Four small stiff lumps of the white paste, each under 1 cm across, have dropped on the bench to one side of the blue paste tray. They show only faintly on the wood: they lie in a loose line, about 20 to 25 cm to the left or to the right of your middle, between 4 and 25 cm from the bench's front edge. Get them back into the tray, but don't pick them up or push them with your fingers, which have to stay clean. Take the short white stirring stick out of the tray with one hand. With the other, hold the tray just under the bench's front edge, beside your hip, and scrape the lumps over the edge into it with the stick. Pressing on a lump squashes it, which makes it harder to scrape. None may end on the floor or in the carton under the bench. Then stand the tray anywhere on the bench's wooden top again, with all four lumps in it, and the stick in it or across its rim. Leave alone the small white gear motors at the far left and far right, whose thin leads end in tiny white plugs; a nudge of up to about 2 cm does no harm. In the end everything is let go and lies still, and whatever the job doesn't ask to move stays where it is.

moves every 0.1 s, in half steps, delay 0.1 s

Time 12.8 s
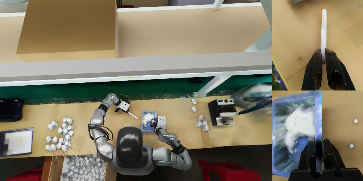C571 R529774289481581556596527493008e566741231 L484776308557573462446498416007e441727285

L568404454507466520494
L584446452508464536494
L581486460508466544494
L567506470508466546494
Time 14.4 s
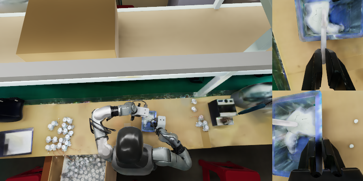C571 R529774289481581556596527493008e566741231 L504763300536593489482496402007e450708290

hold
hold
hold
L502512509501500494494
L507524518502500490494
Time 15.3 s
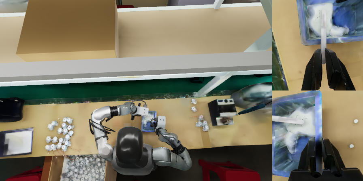C571 R529774289481581556596527493008e566741231 L505767301541590489481497402007e448712290

L497518504
L498512502
L498506500502500502520
L498506500502500502520
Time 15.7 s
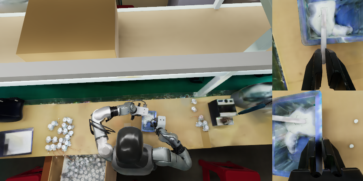C571 R529774289481581556596527493008e566741231 L505768302542590490481498402009e448713290

L498506498500500502514
L498506498
L496506499
L498504500
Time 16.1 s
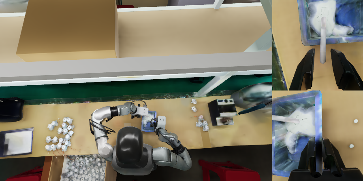C571 R529774289481581556596527493008e566741231 L505769302542590490481498402025e448714290

hold
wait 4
L500500500513506496500
L498500500526514493500
L498498498537522487500
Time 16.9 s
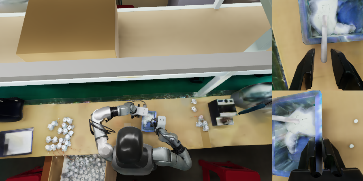C571 R529774289481581556596527493008e566741231 L505770302542591494480502402025e447714290

L500498498544528484500
L503498496550532481500
L505498497555534480500
L505496495557536480500
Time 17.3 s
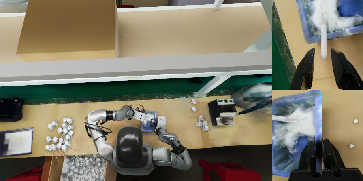C571 R529774289481581556596527493008e566741231 L504770303550586511468530410025e440715287

L507496495557536480500
L505496493557536480500
L503496492557536480500
L504496491557536480500
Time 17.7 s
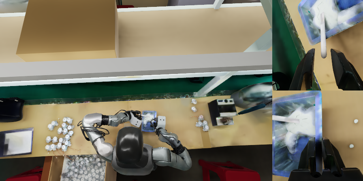C571 R529774289481581556596527493008e566741231 L504770304563572527458562434025e434718283

L504496491557538480500
L504498489555538480500e476524477
L501498492555536480500e482526478
L501498492548530484500
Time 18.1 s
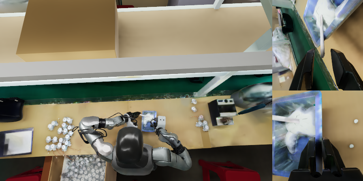C571 R529774289481581556596527493008e566741231 L504769303577553535457584468025e429721280

L501496494541526487500
L499498492532520490500
L498502491528518489500
L499502492518512493500
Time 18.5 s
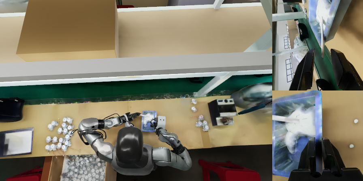C571 R529774289481581556596527493008e566741231 L504768303586537534461592496025e428723278

L499502494507506497500
L501500494
L501500494
L501502494
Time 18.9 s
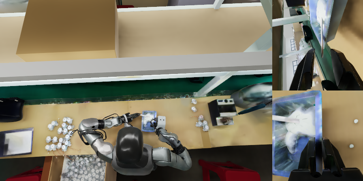C571 R529774289481581556596527493008e566741231 L504769303588534533463593503025e428724278

L501502494
L501500494
L501500496
hold
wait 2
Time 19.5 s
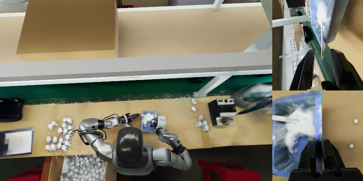C571 R529774289481581556596527493008e566741231 L504768302588534533464593502025e428724278

L504500501500500500490
L510500500500502500490
L510500500500502500495
L506500503
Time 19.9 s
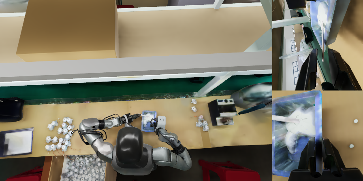C571 R529774289481581556596527493008e566741231 L505769302589534532464593503016e429724278

L501498504500498500484
L501498504500498500484
hold
hold
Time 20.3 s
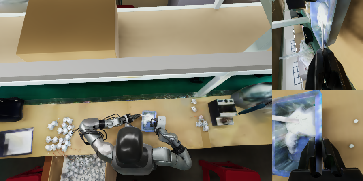C571 R529774289481581556596527493008e566741231 L505769302589534531464593503002e429725279

hold
hold
hold
hold
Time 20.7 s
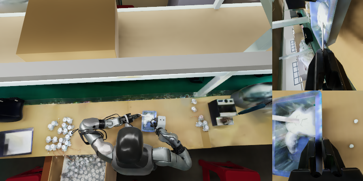C571 R529774289481581556596527493008e566741231 L505769302589534531464593502002e429725279

hold
hold
L500500500500500500514
L500500500500500500509
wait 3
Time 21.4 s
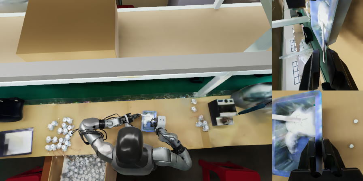C571 R529774289481581556596527493008e566741231 L505769302589534532464593502011e429725279

hold
L500500502
L501500506
L501500506
L501500504
L500498502502500498489
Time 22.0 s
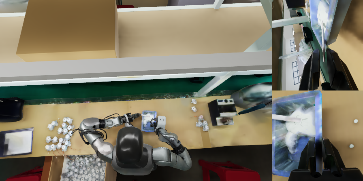C571 R529774289481581556596527493008e566741231 L506769303588534532463593502011e429725279

L500500502502500498489
hold
hold
hold
